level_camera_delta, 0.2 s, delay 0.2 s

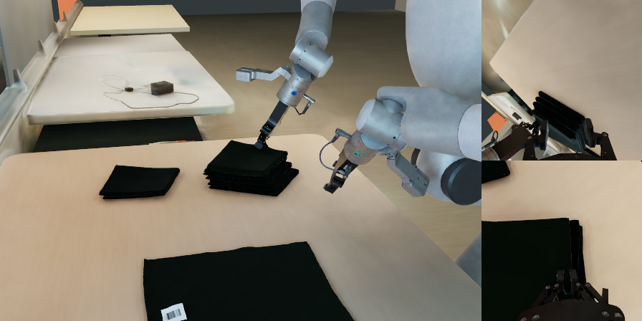R 50 471 1254, -44 88 18, 37 0 93, 9. L 198 458 1023, -17 68 71, -41 61 -68, 50. Camera 545, 0 38 92, 100 0 0

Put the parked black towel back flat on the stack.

R499504500500500500491 L500500500500500500501
